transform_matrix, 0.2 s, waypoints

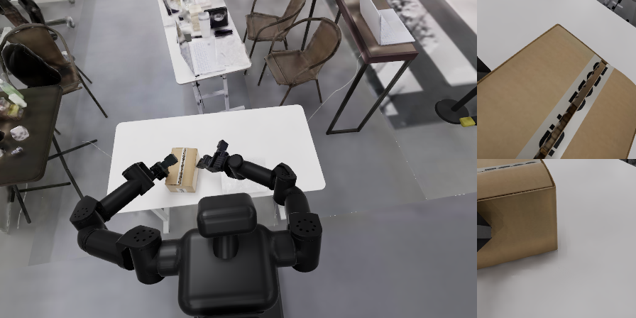R 514 154 82, 30 63 -72, -30 -65 -70, 0. L 515 330 79, 58 -10 -81, -70 -58 -43, 0. Camera -102 -39 1286, 47 -1 -88, -7 -100 -2
right matrix: 0.906 -0.304 0.295 0.514 -0.424 -0.649 0.631 0.154 0.000 -0.697 -0.717 0.082; gripper: 0.000
left matrix: 0.422 -0.697 0.580 0.515 -0.811 -0.576 -0.103 0.330 0.406 -0.427 -0.808 0.079; gripper: 0.000

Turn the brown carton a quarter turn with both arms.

right matrix: 0.903 -0.309 0.298 0.513 -0.430 -0.648 0.629 0.156 -0.001 -0.696 -0.718 0.082
left matrix: 0.458 -0.675 0.579 0.504 -0.788 -0.609 -0.087 0.324 0.411 -0.417 -0.811 0.077
